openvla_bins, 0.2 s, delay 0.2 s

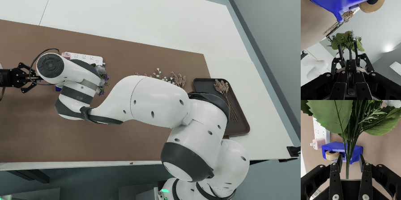R -382 -92 815, -32 1 95, 5 100 1, 41. L -463 -96 774, 95 -5 31, 1 -99 -17, 6. Camera 851, 27 -50 -82

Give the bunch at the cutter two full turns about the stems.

129 127 128 143 128 133 118 128 128 128 53 130 103 1
